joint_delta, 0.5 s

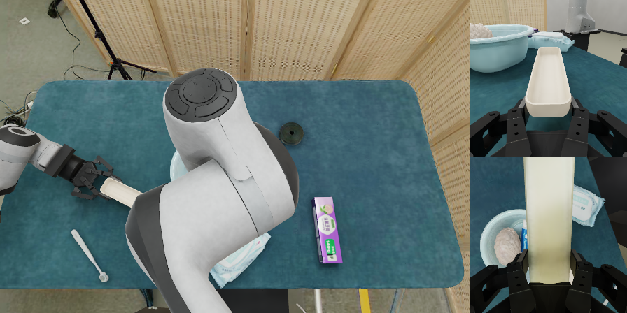R joints 26 -13 9 -130 2 117 101, 389 29 309, 0 0 -100, -93 38 0, 50. L joints 39 53 -5 -93 -30 79 114, 433 371 45, -35 -89 -29, -93 37 0, 45. Camera 240 -12 856, 36 2 -93, 6 -100 0

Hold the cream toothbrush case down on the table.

R500500500500500500500460 L484466506446513583510460
